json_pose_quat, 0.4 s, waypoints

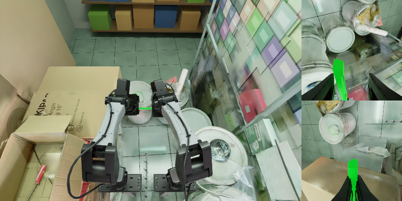R 335 -48 292, 40 7 -91, -92 0 -40, 8. L 346 56 296, 41 -34 -85, 90 1 44, 45. Camera -94 1 1041, 54 -2 -84, -1 -100 2
{"right": {"position": [0.335, -0.048, 0.292], "rotation": [0.171, -0.697, 0.686, -0.120], "gripper": 0.008}, "left": {"position": [0.346, 0.056, 0.296], "rotation": [0.275, 0.704, 0.654, 0.039], "gripper": 0.045}}

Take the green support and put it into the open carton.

{"right": {"position": [0.334, -0.046, 0.292], "rotation": [0.176, -0.699, 0.683, -0.115], "gripper": 0.000}, "left": {"position": [0.340, 0.047, 0.281], "rotation": [0.272, 0.705, 0.654, 0.019]}}
